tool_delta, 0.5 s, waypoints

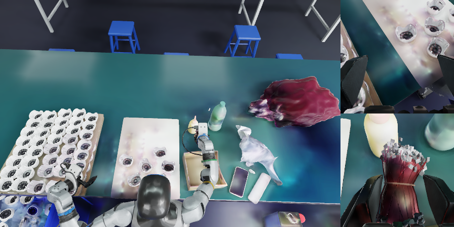R 206 1069 591, 7 73 69, 100 -6 -3, 48. L -360 948 321, 44 57 69, 85 -2 -52, 82. Camera 1180, 2 82 57, 100 -2 0

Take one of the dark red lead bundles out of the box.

R486496523499501497458 L500500500
